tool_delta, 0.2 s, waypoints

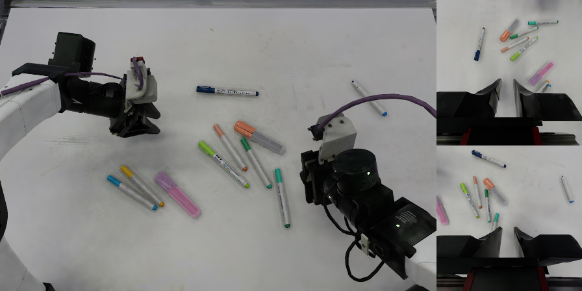R 175 707 260, -25 62 74, 95 0 32, 26. L -131 703 367, 84 53 6, 7 1 -100, 32. Camera 802, -1 91 41, 100 1 0

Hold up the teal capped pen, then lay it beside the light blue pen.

R483477485485501512499 L507516500495504499501
